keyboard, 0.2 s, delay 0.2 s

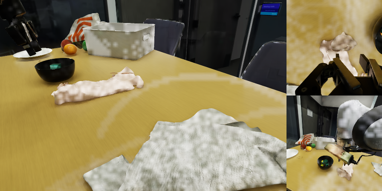R -382 162 666, 26 97 3, -11 0 99, 47. Camera 338, -1 47 89, 100 3 0

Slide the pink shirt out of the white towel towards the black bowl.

esc
